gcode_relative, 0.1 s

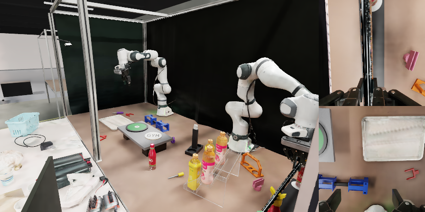R 502 -445 448, -15 -4 -99, 4 -100 3, 87. L 320 1002 234, -4 0 -100, 6 -100 0, 18. Camera 1284 1222 755, -56 -78 -28, -82 58 0

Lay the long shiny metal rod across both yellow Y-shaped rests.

T1 G91 G1 X0.0 Y0.0 Z0.0 A0.0 B0.0 C0.0 S87.3
T2 G91 G1 X0.1 Y0.4 Z-1.6 A0.0 B0.0 C0.0 S0.3
